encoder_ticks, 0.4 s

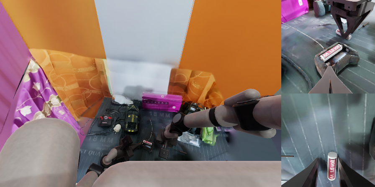R joints -42 11 -98 -51 -43 -11 -36, 392 -74 18, -1 -1 -100, 32 95 -1, 29. L joints 17 23 -12 -66 -3 -39 -46, 378 72 38, 43 -85 -29, -89 -45 -2, 0. Torso joints 556. Base. Camera 64 60 771, 69 0 -72, 0 -100 0
1565,2173,937,1466,1559,1920,1634,29,2240,2312,1906,1293,2013,1599,1524,0,556,0,0,2048

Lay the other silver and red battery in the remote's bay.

1571,2166,942,1479,1553,1912,1640,0,2245,2316,1902,1284,2015,1619,1534,0,556,0,0,2048
